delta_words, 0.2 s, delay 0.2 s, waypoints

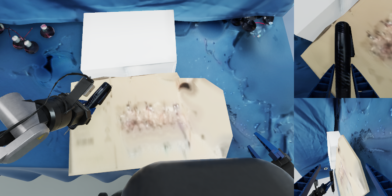R 349 748 78, -44 33 84, 16 94 -29, 100. L -200 749 202, 30 87 40, 79 0 -61, 36. Camera 899, 0 96 30, 100 0 0

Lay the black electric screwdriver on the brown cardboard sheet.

R down 1 away 1 tipaway 0 open 1 L right 28 down 5 near 8 cw 2 close 36
